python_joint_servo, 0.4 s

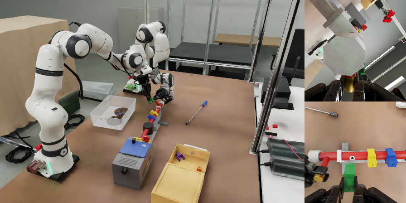R joints 71 17 -3 -109 -16 131 73, 281 48 216, 27 2 -96, 7 -100 0, 22. L joints -47 31 21 -149 -116 74 35, 291 120 173, -6 -99 13, 76 4 65, 21. Camera 767 -1175 890, -31 83 -47, 94 35 0
right.servo_j([1.232, 0.305, -0.055, -1.895, -0.282, 2.292, 1.282])
right.gripper.move(0.022)
left.servo_j([-0.828, 0.542, 0.364, -2.607, -2.032, 1.300, 0.612])
left.gripper.move(0.021)

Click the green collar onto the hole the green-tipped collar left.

right.servo_j([1.203, 0.365, -0.058, -1.893, -0.270, 2.351, 1.263])
right.gripper.move(0.000)
left.gripper.move(0.000)
